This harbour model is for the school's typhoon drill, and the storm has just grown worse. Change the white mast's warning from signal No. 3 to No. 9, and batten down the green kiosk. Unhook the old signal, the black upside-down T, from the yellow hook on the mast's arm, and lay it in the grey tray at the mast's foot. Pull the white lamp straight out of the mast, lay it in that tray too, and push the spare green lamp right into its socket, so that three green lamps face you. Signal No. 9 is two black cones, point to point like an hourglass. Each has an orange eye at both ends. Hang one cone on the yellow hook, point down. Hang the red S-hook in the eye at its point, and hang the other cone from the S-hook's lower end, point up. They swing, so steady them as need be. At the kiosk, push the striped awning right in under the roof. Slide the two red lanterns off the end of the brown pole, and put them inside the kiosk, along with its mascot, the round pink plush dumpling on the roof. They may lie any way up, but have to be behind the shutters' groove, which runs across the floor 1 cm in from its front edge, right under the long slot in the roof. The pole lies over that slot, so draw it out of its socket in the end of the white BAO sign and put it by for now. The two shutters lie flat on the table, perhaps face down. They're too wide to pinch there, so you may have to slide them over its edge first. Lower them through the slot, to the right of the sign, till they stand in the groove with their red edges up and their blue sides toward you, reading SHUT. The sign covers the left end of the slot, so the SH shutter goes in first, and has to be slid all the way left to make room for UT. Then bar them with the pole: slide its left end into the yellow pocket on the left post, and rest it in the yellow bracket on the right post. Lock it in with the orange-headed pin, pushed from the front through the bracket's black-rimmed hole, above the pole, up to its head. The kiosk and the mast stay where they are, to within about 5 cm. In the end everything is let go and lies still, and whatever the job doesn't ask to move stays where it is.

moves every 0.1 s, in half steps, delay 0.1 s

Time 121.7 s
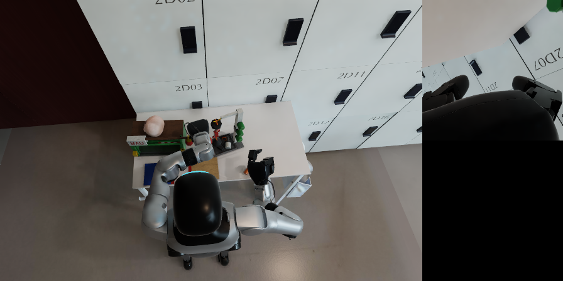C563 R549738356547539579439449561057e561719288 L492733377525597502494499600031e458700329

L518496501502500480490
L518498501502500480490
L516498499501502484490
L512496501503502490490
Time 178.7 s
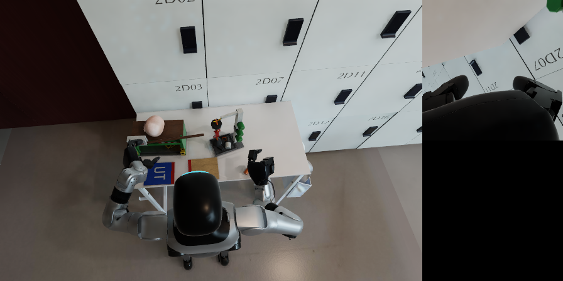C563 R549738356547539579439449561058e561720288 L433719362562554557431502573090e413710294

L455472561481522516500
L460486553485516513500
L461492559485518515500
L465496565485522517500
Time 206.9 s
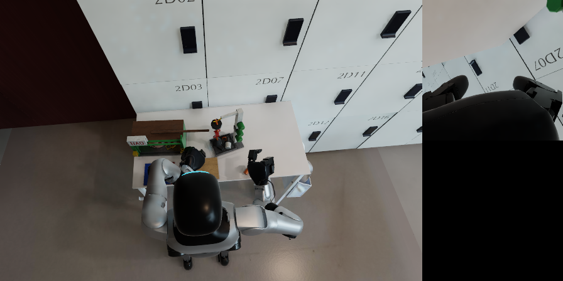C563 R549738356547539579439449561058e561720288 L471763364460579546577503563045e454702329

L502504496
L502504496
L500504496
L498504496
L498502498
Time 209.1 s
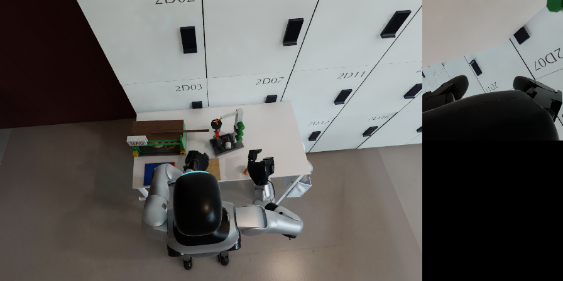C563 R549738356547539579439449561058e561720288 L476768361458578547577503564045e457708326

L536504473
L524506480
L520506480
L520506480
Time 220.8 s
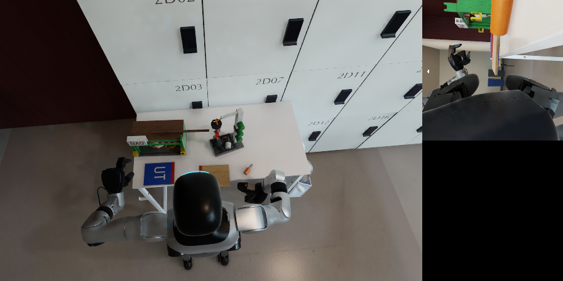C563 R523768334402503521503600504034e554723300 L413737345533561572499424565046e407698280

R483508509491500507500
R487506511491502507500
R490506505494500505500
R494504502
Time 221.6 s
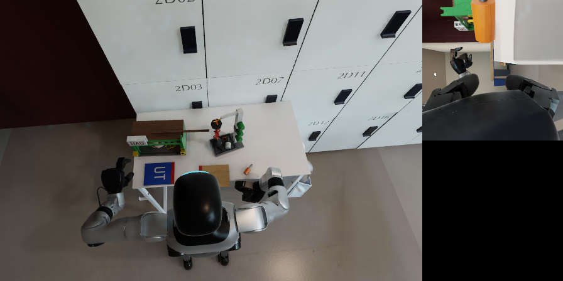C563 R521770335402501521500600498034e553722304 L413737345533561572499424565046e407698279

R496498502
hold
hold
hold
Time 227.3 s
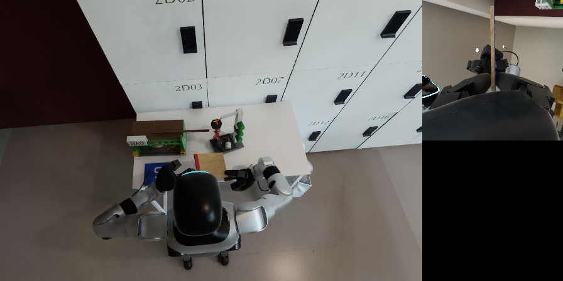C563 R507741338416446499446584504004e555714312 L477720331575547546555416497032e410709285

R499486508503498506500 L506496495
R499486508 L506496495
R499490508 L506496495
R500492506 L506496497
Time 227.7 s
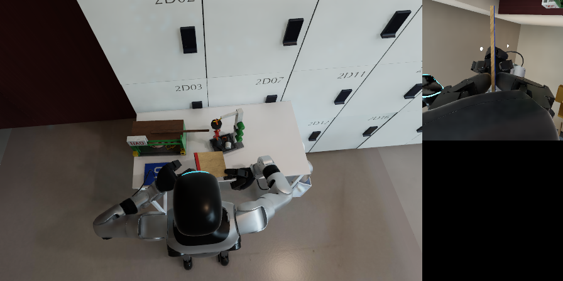C563 R507739339417444498444583504004e555714313 L477719330575547546555416497032e410709286

R500494506 L504498496
R500494506
R499494508
R499494508
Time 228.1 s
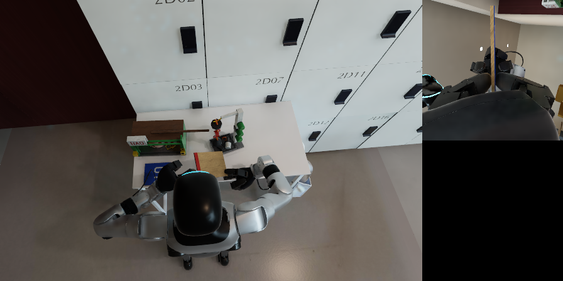C563 R507739339417444498444583504004e555714313 L478719330576547546554416497032e410709286

R500496506
hold
hold
hold
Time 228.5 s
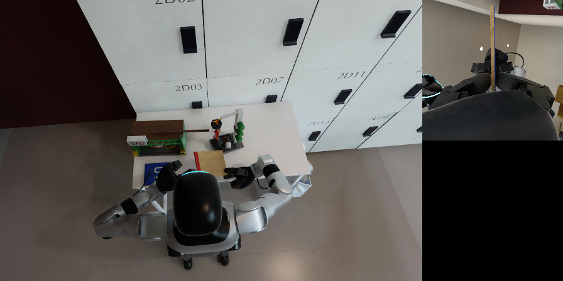C563 R507739340417444497444583505004e555713313 L478719330576547545554416496032e411710286

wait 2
L510506505
L519514510
L513514511
L509516511502500504500
L511514511
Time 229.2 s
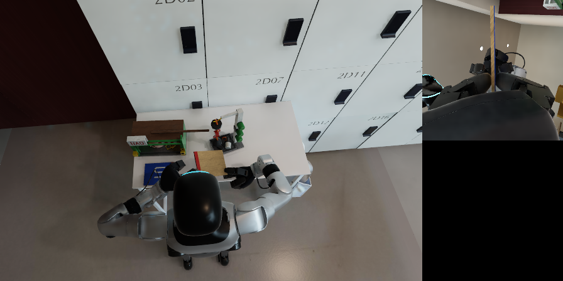C563 R507739340417444497444583505004e555714313 L481721331577546545553415496032e412713287

L513514511
L507510507
L505510508
L509510509502500502500
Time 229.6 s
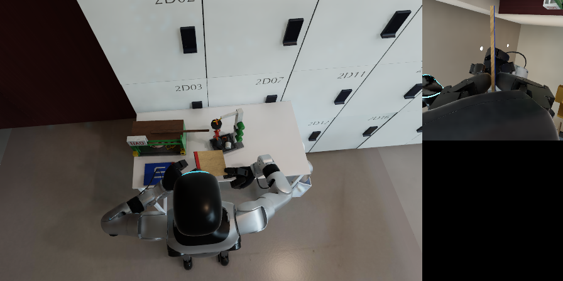C563 R507739340417444497444583505004e555714313 L483722332577546545553416495032e414715289

L511510511
L511512509
L505510508
L502506506500500502470
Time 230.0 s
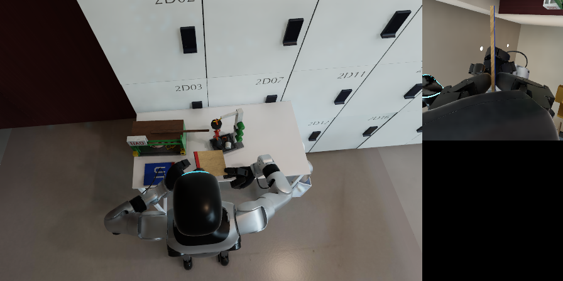C563 R507739340417444497444583505004e555714313 L485724333577546544553416494032e415717290

L500502504500500502470
L500500502500500502481
hold
hold
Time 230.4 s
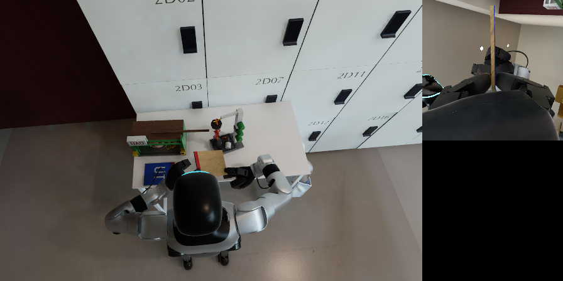C563 R507739340417444497444583505004e555714313 L485724333577546544554416495004e415717290

hold
hold
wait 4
R500500500500498502534
R500500498500498502534
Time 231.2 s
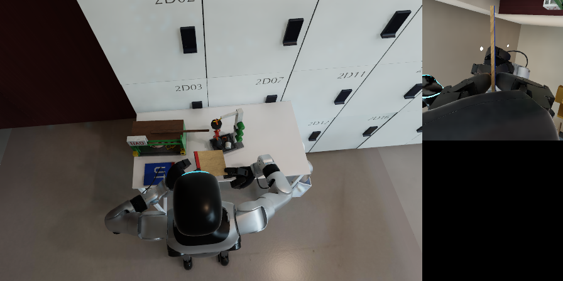C563 R507738340418444497443582505006e554714313 L485724333576547544555416494004e415717291

R500502498500500500525
R502502498500500498516
R502500500500500500511
R502498500500500502509
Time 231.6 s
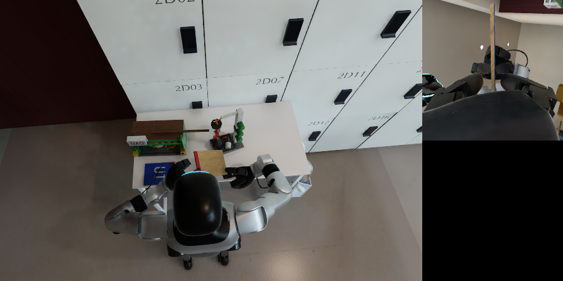C563 R507739340418444496443582505024e554713314 L485724333576547545555416495004e415717291

R500500500500500500507
R500502500500500498506
R500502500500500498506
R500500500500500500506
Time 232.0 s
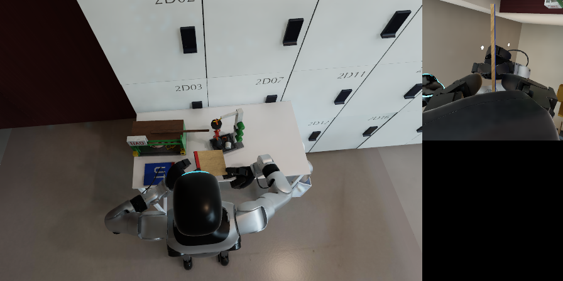C563 R507739339418443497443582505026e554713314 L485724333576547545555416495004e415717291

R516514495500500500505
R535526491500500500505
R551542484500500498505
R560550479500500496505
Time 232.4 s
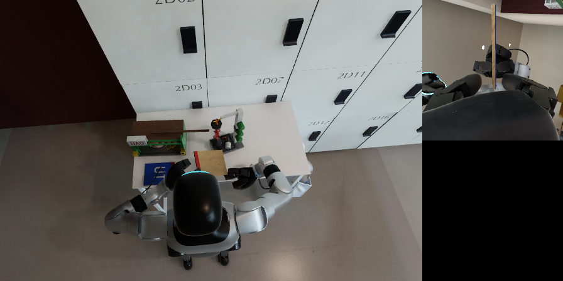C563 R512741339418443497443582505026e556713312 L485724333576547544555416494004e415717291

R560542475513504487505 L493490515496490504500
R558530475526508478505 L488480529491480507500
R552514482534508475505 L478466546487468511500
R541502493540508479505 L473458554483462515500
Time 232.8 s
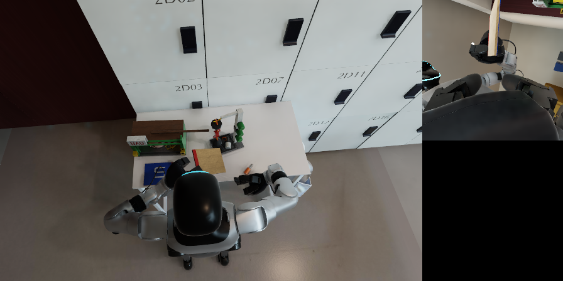C563 R523748334412453495453587517026e560712307 L483722337569553549559419503004e415715291

R540496501542508477505 L467452558481458516500
R540494505542508477505 L465448557479460514500
R537490511542508479505 L463446557477460514500
R537488515544506480505 L463446557477460516500
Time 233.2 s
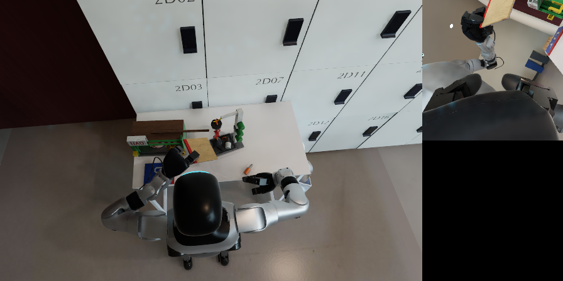C563 R530748334406469489467586539026e565707301 L478714347550566556564428527004e414712295

R539484519544506480505 L462444553475460516500
R538482523544506478505 L460444551475460516500
R536480527544508480505 L460446547473460514500
R534478529544508480505 L458448547473460514500
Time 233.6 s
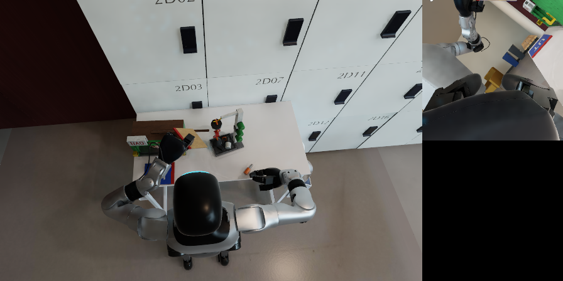C563 R537746337402485487480577561026e568702296 L473704356529579554563442551004e415705304

R533474533546508480505 L454456546473460514500
R533472535546508480505 L452460546471458514500
R535470539546508480505 L452470544471458512500
R535470541546508480505 L452480542471458512500
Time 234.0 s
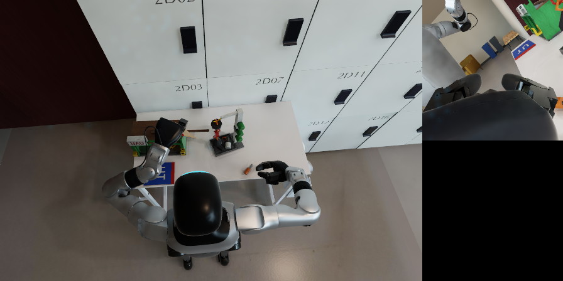C563 R543742342401500489491560579026e569699294 L466696364510589545555457572004e418696312

R535472539542508479505 L451490540471458512500
R535474537538510479505 L451494540473456510500
R531478533532510481505 L455498536475456510500
R530482531530508482505 L459502533475456510500
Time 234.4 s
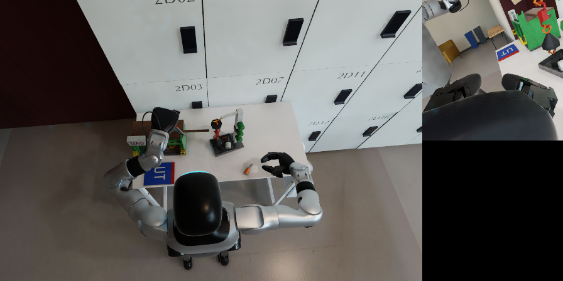C563 R547738348401511495500542591026e570698293 L459695370494595529539475589004e422689318

R526486526523506484505e500508496 L464508527477456508500
R524488522519506486505 L468514523477454506500
R521488518517506489505 L474524520480454502500
R519492516513506491505 L478528518482456503500
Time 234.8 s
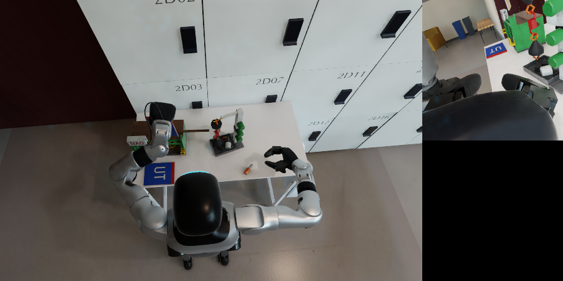C563 R550736352402518500505531595026e570698292 L455699373484598510517493598004e427685322

R513496509509504493505 L485516513490470501500
R511496509506504495505 L489510509496476502500
R511494509508504495505 L493510507498480500500
R511494509508504495505 L497510508498480500500
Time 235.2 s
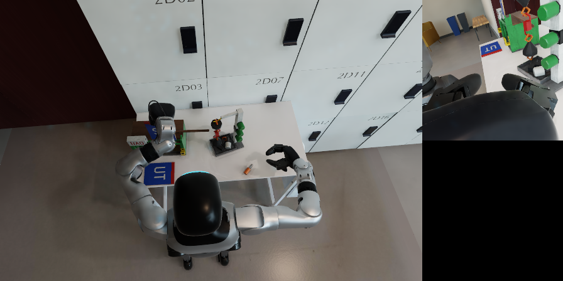C563 R551735354402520502507527596026e570698292 L454704374482598499502501600004e431685324

R509494507506502495505 L495500508502486500500
R510498503502502496505 L495496508504492500500
R508498503502502496505 L496498506506496500500
R506498502502502496505 L498504506504496500500
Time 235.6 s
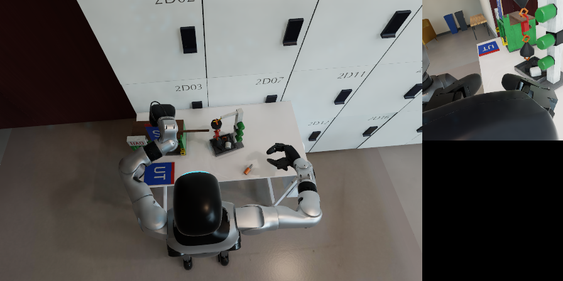C563 R552735354402521503508525596026e569699292 L453706375483598497497503600004e432686325

R506498502502500496505 L498508506
R506498502502500498505 L498504506
R504500500500500498505 L498498506506498500500
R500498500500500500505 L500494506506498500500
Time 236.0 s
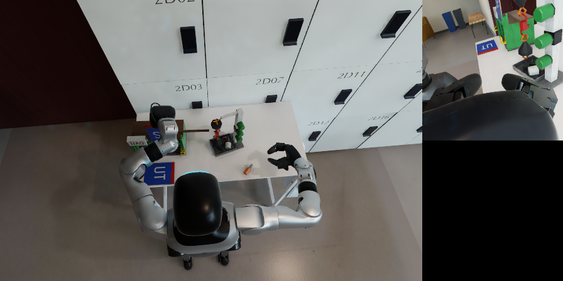C563 R553735355403522504509524597026e569699292 L453709375483598496496503600004e432687325

R500498500500500500505 L500492506
R500500500500500500505 L500492506
R500500498500500500505 L498490506
R500500498500500500505 L498490506
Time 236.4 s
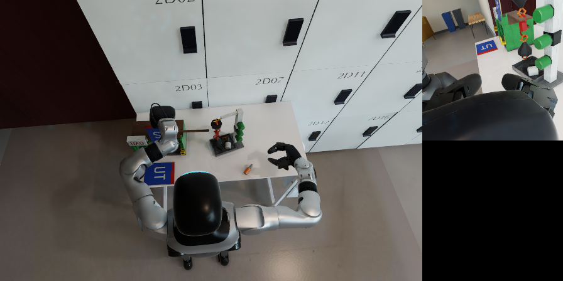C563 R553735355403522504509524597026e569699292 L453709375483598497496502600004e432687325

R500500500500500500505 L500492504
R500500502500500500505 L500494502
R500500500500500500505 L500494502
R500500500500500500505 L500496500
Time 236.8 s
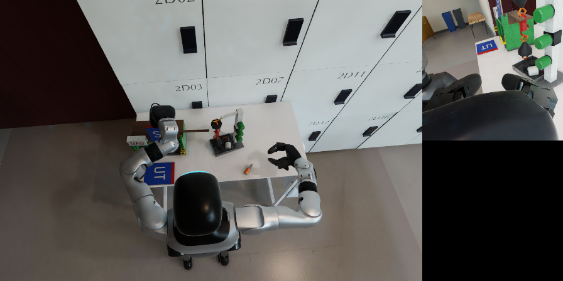C563 R553735355403522504509524597027e569699292 L453708375482598498496501600004e432687326

R500502500500500500505 L500496500
R500502500498500500505
R500500500500500500505
R500502500500500500505
R500500500500500500505
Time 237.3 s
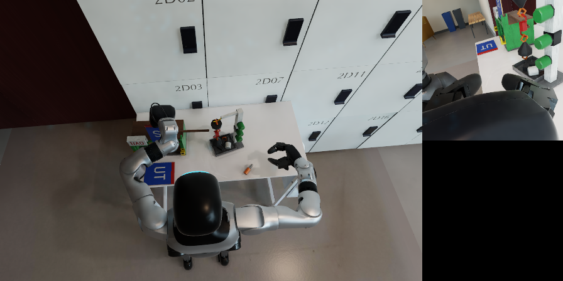C563 R553735355403522504509524597027e569699292 L453708375483598499496501600004e432687326

R500500498500500500505
R500500500500500500505 L500504498
R500500500500500500505 L502508498
R500500500500500500505 L500514498
R500500500500500500505 L500520498
R500500500500500500505 L500524498
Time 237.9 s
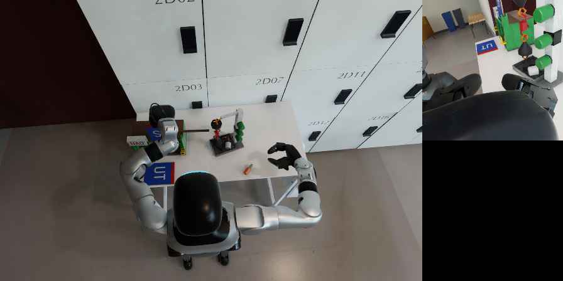C563 R553735355403522504509524597027e569699292 L453708375483599499495500600004e432688325

R500500500500500500505 L500524498
R500500500500500500505 L500524498
R500500500500500500505 L502524498
R500500500500500500505 L502518500
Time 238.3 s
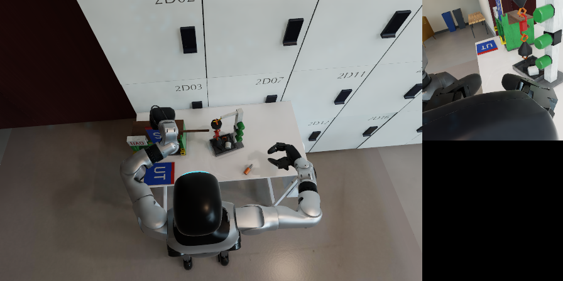C563 R553735355403522504509524597027e569699292 L453712375483599499495500600004e432689325

R500500500500500500505 L502514500
R500500500500500500505 L500510500
R500500500500500500505 L500510498
R500500500500500500505 L500508498
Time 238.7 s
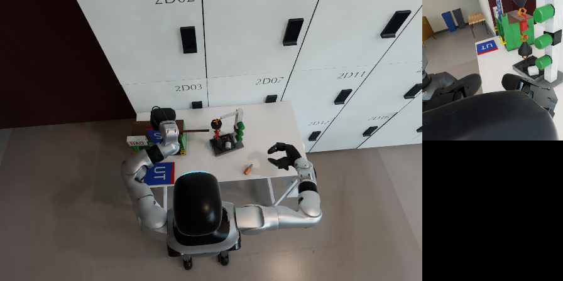C563 R553735355403522504509524597027e569699292 L453712375483599499495500600004e432690325

R500500500500500500505 L500508498
R500500500500500500505 L500506500
R500500500500500500505 L500504500
R500500500500500500505
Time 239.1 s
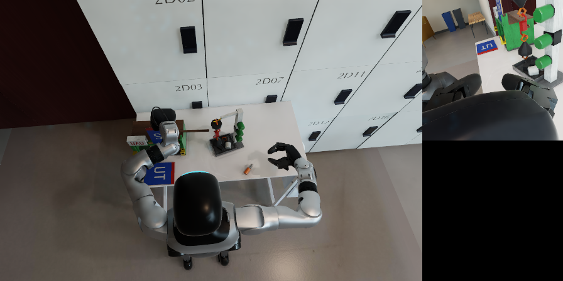C563 R553735355403522504509524597027e569699292 L453713375483599499495500600004e432691325

R500500500500500500505
R500500500500500500505
R500500500500500500505 L502508500
R500500500500500500505 L502514500
R500500500500500500505 L502520500
R500500500500500500505 L500524500
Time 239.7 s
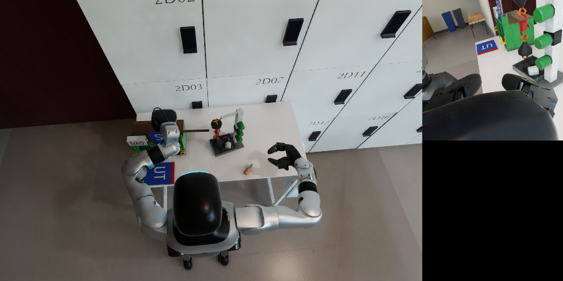C563 R553735355403522504509524597027e569699292 L454715375483598498496501600004e433692325

R500500500500500500505 L500534500
R500500500500500500505 L500540500
R500500500500500500505 L500542500
R500500500500500500505 L500540500
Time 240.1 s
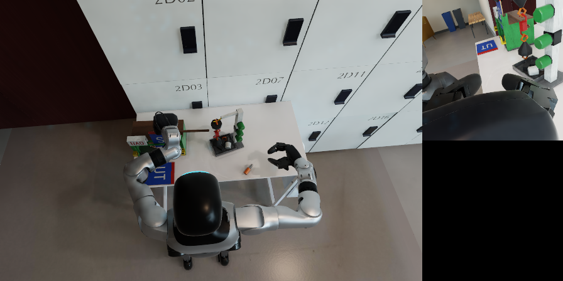C563 R553735355403522504509524597027e569699292 L454723375483599498496501600004e433697325

R500500500500500500505 L500540502
R500500500500500500505 L500538502
R500500500500500500505 L498526502
R500500500500500500505 L500520502
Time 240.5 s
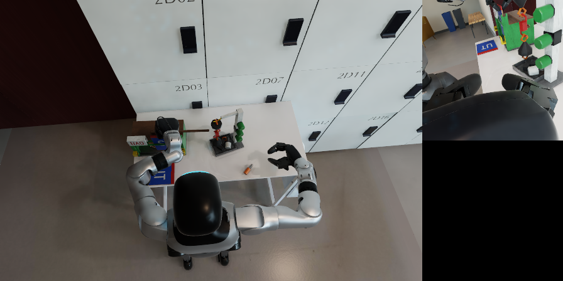C563 R553735355403522504509524597027e569699292 L453730375483598498495501600004e434701324

R500500500500500500505 L500518502
R500500500500500500505 L500518500
R500500500500500500505 L500516500
R500500500500500500505 L502510500
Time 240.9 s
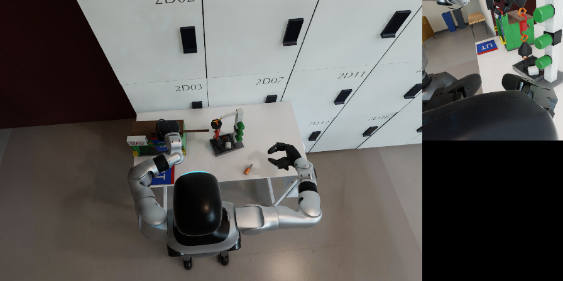C563 R553735355403522504509524597027e569699292 L453733375482598499496501600004e434704324

R500500500500500500505 L502510500
R500500500500500500505 L500512500
R500500500500500500505 L500514500
R500500500500500500505 L502510500
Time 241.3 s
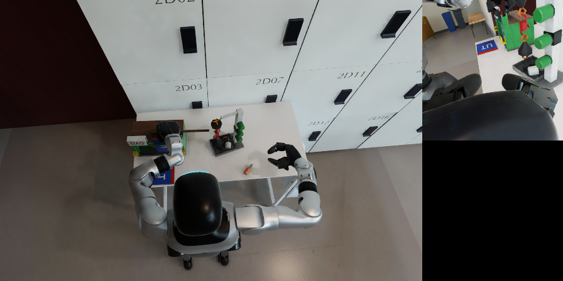C563 R553735355403522504509524597027e569699292 L453736375482598499495500600004e435705323

R500500500500500500505 L502504500
R500500500500500500505
R500500500500500500505
R500500500500500500505
R500500500500500500505 L500502500496500498500
R500500500500500500505 L500504500494500498500
